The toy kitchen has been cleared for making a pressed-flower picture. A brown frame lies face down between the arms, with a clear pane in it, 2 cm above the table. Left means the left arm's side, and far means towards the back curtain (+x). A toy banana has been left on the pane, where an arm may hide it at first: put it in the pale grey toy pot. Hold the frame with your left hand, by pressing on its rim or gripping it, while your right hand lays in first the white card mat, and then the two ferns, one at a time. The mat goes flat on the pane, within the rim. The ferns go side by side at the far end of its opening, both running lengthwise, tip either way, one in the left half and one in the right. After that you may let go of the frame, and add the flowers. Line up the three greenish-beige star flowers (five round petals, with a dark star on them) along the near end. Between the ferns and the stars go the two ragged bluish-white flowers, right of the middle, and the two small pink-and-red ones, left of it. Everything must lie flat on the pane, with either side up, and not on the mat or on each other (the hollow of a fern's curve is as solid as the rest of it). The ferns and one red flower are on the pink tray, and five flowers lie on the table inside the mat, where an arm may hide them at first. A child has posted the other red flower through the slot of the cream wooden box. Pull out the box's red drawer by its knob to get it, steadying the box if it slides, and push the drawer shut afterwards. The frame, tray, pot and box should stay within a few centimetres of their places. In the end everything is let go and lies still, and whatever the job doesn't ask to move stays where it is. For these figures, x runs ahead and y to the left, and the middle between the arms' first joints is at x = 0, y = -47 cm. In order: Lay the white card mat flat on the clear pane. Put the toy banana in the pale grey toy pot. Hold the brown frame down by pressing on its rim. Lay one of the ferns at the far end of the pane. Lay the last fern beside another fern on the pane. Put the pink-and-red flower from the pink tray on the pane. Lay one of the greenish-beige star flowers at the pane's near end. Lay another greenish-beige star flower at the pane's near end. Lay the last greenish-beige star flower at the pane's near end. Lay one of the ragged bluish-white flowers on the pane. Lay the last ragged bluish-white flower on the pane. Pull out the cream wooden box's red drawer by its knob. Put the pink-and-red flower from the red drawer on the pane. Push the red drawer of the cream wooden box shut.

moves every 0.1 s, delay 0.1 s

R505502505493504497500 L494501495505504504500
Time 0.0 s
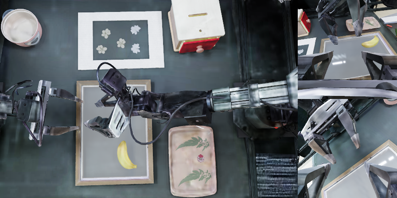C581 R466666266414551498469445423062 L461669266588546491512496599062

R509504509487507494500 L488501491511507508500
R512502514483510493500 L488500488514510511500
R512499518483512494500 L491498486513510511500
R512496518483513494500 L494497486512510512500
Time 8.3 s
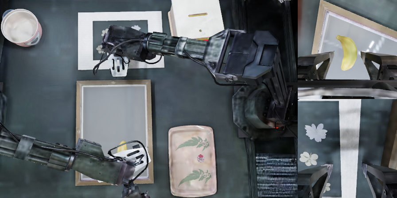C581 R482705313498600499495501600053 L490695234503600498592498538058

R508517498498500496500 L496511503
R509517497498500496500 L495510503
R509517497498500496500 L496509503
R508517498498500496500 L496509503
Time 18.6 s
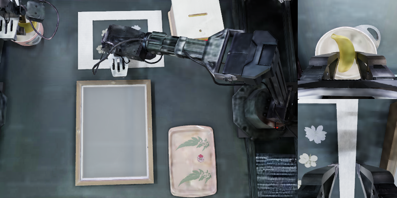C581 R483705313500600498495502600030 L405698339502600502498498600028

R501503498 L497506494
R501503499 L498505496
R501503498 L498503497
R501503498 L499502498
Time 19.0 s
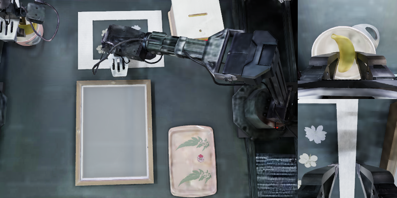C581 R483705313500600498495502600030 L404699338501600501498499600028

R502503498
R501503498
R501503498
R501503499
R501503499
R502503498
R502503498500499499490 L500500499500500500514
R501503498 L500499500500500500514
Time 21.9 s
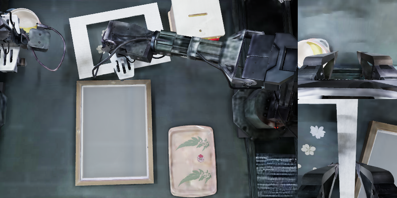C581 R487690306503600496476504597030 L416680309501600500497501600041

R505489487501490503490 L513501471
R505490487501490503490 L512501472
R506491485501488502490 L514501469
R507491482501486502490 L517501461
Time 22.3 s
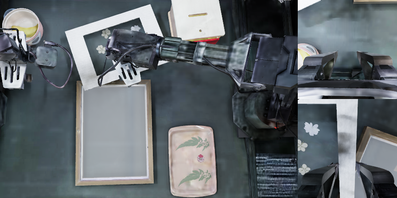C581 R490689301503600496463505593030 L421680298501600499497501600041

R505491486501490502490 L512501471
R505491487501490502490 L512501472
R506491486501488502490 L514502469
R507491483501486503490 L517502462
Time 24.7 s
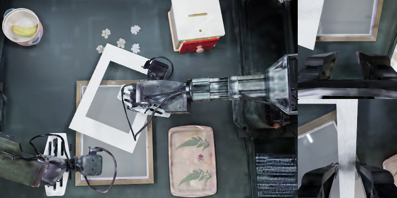C581 R505689272504600498406504534030 L449685234499600499496501600037

R509495481501484502490 L509519482
R511495478501481502490 L505528490
R507496472501478502490 L504522495
R502497470500479502490 L501510497
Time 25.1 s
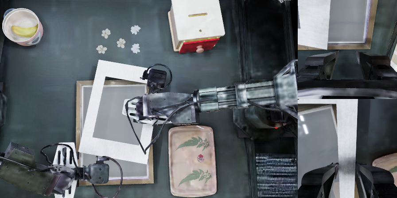C581 R508689265504600498401504513030 L452693229500600498497502600037

R500498479500486501490 L499502497
R492499487500493501490 L499500497
R486499492 L499500498
R483500491 L500499498
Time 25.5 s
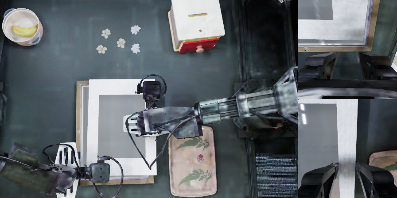C581 R508689258504600498400504498030 L453694229501600498496502600037

R485499491
R489498494
R492500496
R494504497
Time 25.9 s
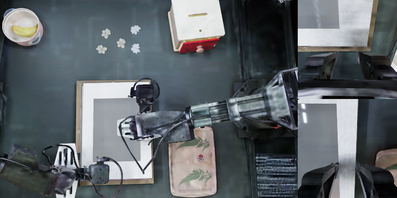C581 R504690256504600498400504497030 L452694228501600498497502600037

R495505498
R494505497
R495506498
R496504498
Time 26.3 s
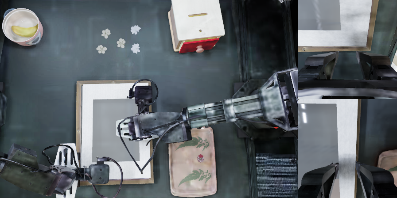C581 R503692255504600498400504497030 L452694228501600498497502600037

R497501498
R498498498
R498498498
R498498498
R498498499
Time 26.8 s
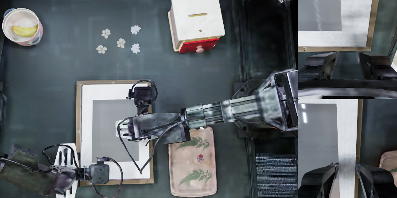C581 R503693255504600498400503497030 L452694228501600498497502600037

R498498500
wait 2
R499498500
R499502499501500501490 L499505500499500501500
R497504500 L499509500
R498505500501500500490 L497510500
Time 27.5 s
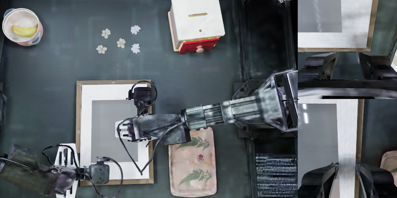C581 R502693255502600499400502497030 L452694228501600498496502600037

R499506501 L497512501
R499507500502499499490 L498513501
R498507500 L498513501
R499507500 L498510501
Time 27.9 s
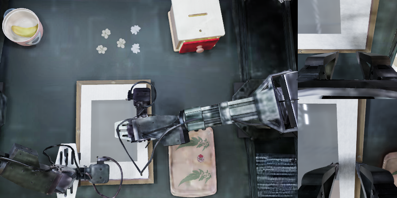C581 R502695255502600500400502497030 L453697228502600497496503600037

R500507500 L497508501
R500507501 L497507501
R501507501 L497506501
R501506501 L497505501
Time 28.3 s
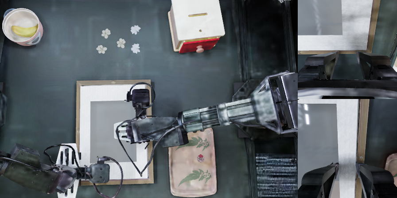C581 R501696255501600501400501496030 L453698228502600497496503600037

R502505501 L498505501
R503504501 L498504502
R503504501 L499503501
R502503501 L499503501
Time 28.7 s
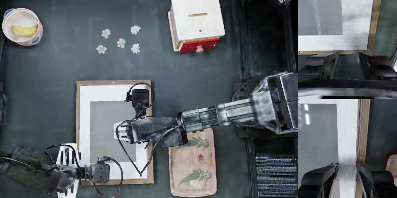C581 R501696255501600501400501496030 L452698228501600497497503600037

R502503501 L499503502
R502503501 L499503501
R502502501 L499502501
R502502501 L499503501
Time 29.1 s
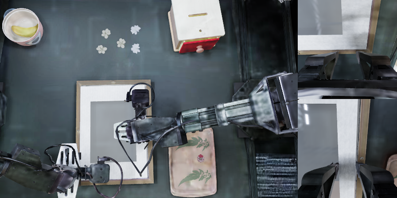C581 R501697255502600501400502496030 L452698228501600497497503600037

R501501501 L498503501
L499503501
L499503501
L499503501
L498503501
L499503501
R500500500500501500514 L499503501
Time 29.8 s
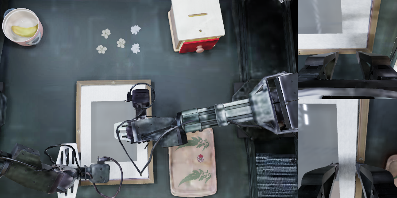C581 R502697255502600501400502496030 L452698228501600497497503600037

R500499500500501500511 L499503501
R500500500500500500507 L499503501
L498503501
L498503501
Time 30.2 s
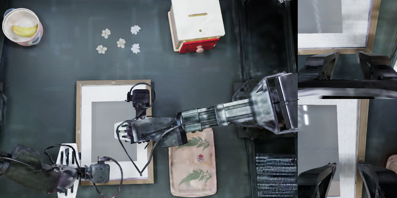C581 R502697255502600501400502497040 L452698228501600497497503600037

L499503501
R505488495500495500500 L499502501
R510477491499490500500 L499503501
R516479483499483500500 L499502501
R520487478499480501500 L499503501
R522494475499478501500 L499503501
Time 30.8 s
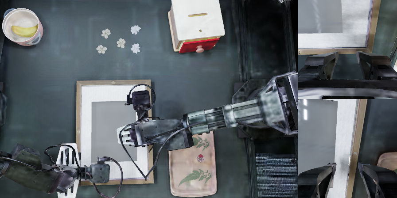C581 R505693252503600501402503483040 L452698228501600497497503600037

R523496475499477501500 L499503501
R523496475499478501505 L499502501
R522497475499478501505 L499503501
R522497475499478501500 L499503501
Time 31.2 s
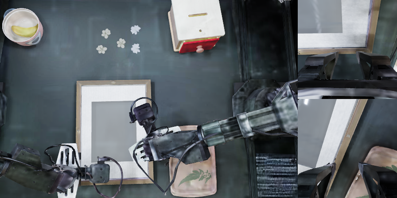C581 R513693244503600502410504457043 L452698228501600497497503600037

R522497476499477501500 L499503501
R523497476499477501500 L499503501
R523497477499478501500 L499503501
R523497476499478501500 L499503501
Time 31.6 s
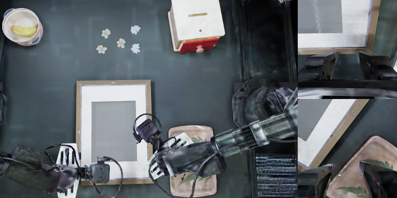C581 R521693237503600502426503433044 L452698228501600497497503600037

R523497475499477501500 L499503501
R523498476499477501505 L499503501
R522499476499477501505 L499503501
R522499476498478501505 L499503501
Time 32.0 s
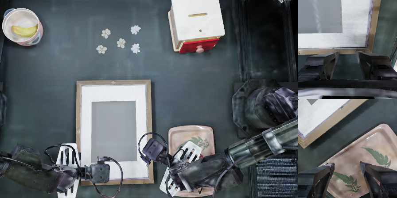C581 R529693229502600502447503415047 L452698228501600497497503600037

R523498476498478501500 L499503501
R523498476499478501500 L499503501
R524499476499477500500 L499502501
R516499484499485500500 L499503501
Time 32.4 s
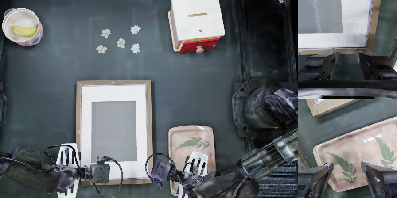C581 R537693221502600501472502404051 L452698228501600497497503600037

R514499486499487500500 L499503501
R514498486499487501500 L499502500
R515498485499487500500 L499503501
R511498489499491500500 L499503501
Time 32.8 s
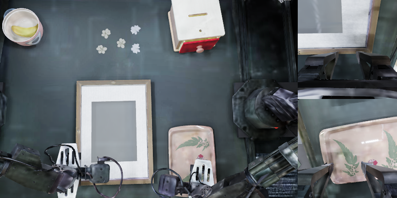C581 R542693217502600502489502401051 L452698228501600497497503600037

R508499492499493500500 L499503501
R508499492499492500500 L499502501
R509499492499492500500 L499503501
R510499491499493500500 L499503501
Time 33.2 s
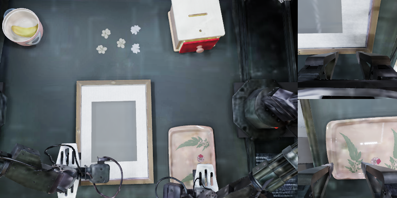C581 R545693214502600501499501400051 L452698228501600497497503600037

R509499492499494500500 L499503501
R508499492499493500500 L499502500
R508499493499493500500 L499503501
R506499494499496500500 L499503501
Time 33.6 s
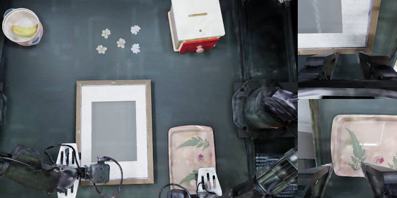C581 R547693212502600501507501400051 L452698228501600497497503600037

R504499496 L499503501
R503499497 L499503501
R502499498 L499503501
R502499498 L499503501
R502499498 L499503501
L498503501
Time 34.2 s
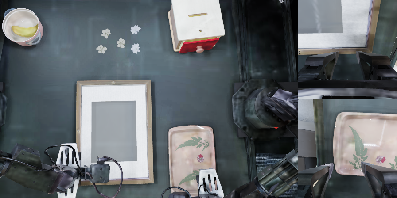C581 R548693211502600501509501400051 L452698228501600497497503600037

L499503501
L499503501
L499503501
L499503501
L499503501
L499503501
L499503501
L499503501
R499507511 L499503501
R500513520 L499503500
R499515524 L499503501
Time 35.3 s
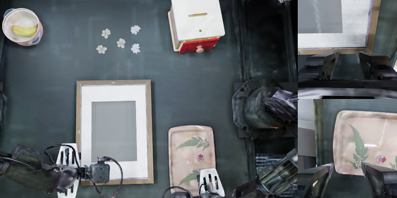C581 R549694212501600501511500401051 L452698228501600497497503600037

R497510517 L499503501
R497511511 L499503501
R498513507 L499503501
R499514506 L499503501
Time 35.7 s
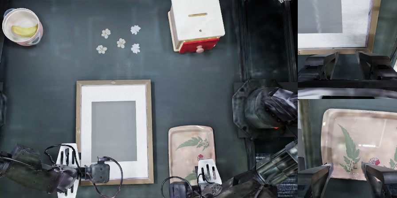C581 R549697217501600500511500401051 L452698228501600497497503600037

R499515507 L499503501
R499514506 L499503501
R500512506 L499503500
R499511505 L499503501
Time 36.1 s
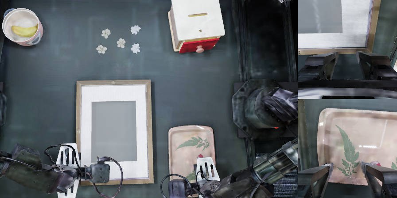C581 R549701218500600499511499401051 L452698228501600497497503600037

R499512505 L499503501
R499513504 L499502500
R500511505 L498503501
R500508505 L498503501
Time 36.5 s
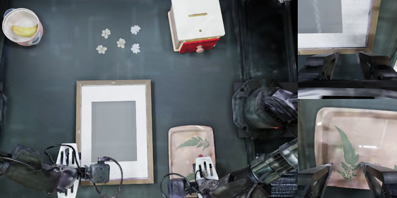C581 R548703218500600499511499401051 L452698228501600497497503600037

R499505504 L499502501
R500505505 L499503501
R500505505 L499502501
R500505505502501499495 L499503501
R500503503501501500495 L499503501
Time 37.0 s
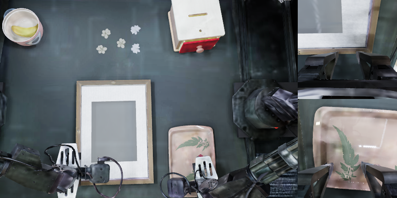C581 R548704218501600500510500401050 L452698228501600497497503600037

R500503503501501500494 L499503501
R500503502501501500494 L499503501
R500503502501501500495 L499503501
R500503501500500500495 L499503501
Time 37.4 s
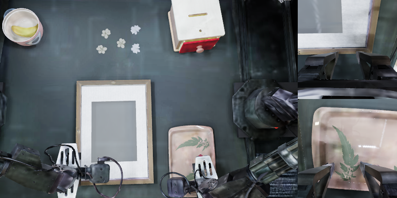C581 R548704219500600500510500401047 L452698228501600497497503600037

R500503501500500499507 L499503501
R500503501 L499503501
R500503501 L499503501
R500503502 L499503501
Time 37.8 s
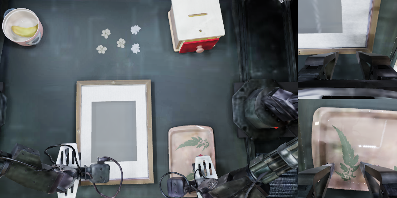C581 R548704219500600500510500400047 L452698228501600497497503600037

R500503501 L499503501
R500503501 L499503501
R500503501 L499503501
R500503501 L499503501
R500503501 L499503501
R501503502 L498503501
R500503501 L499503501
R500503501 L499502501
R500503502 L499503501
R500479502 L499503501
R499455503501501500500 L499503501
R487457511500509501500 L499502501
R475470518499516502500 L499503501
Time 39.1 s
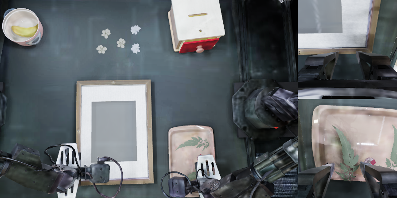C581 R549697220503600502509502400047 L452698228501600497497503600037

R476484517499515502500 L500502501
R475489518499516502500 L498503501
R472492521499517502500 L499503501
R476493517499514502500 L499502501
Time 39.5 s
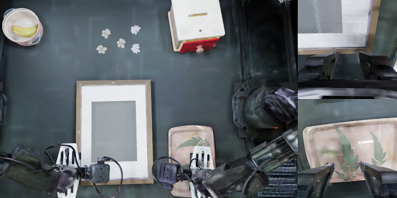C581 R542693227503600502490502400047 L452698228501600497497503600037

R475494519499516502500 L499503500
R473496520499518501500 L499503501
R477496517499514501500 L499503501
R474496518500515501500 L499503501
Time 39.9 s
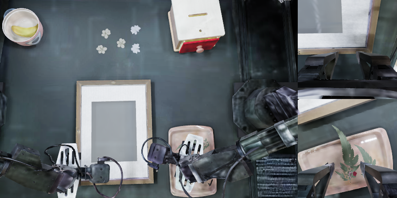C581 R533692235502600501471501404047 L452698228501600497497503600037

R471496520500518501500 L499503501
R476496516499514501500 L499503501
R473496517499515502500 L499503501
R469495518500518502500 L499503501
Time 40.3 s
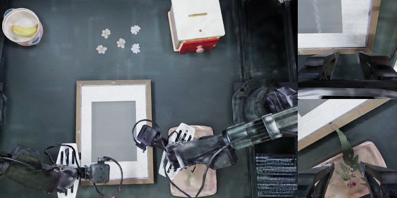C581 R526693241503600500454502411047 L452698228501600497497503600037

R475496513500514501500 L499503501
R472496515500515501500 L499503501
R467495516500518501500 L499502501
R473495513500514502500 L498503501
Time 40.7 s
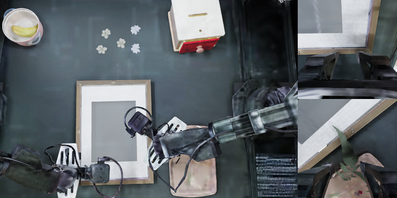C581 R517693246503600500438502422047 L452698228501600497497503600037

R471495514500515502500 L499503501
R465494513500518502500 L499503501
R471494510500514502500 L499503501
R469495511500515501500 L499503501
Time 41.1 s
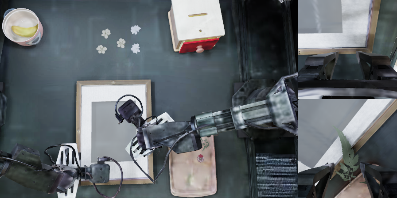C581 R507693251503600500424502435047 L452698228501600497497503600037

R463493511500517502500 L499503501
R471494509500514502500 L499503501
R469493509500515502500 L499503500
R463493509500517502500 L499503501
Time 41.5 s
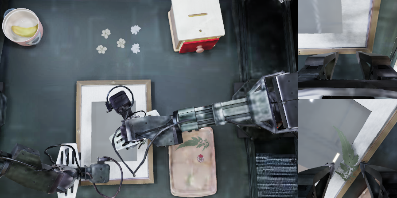C581 R498693254503600500413503450047 L452698228501600497497503600037

R469493507500513502500 L499503501
R467492508500515502500 L499503501
R463491508500517502500 L499503501
R469491507500514502500 L499503501
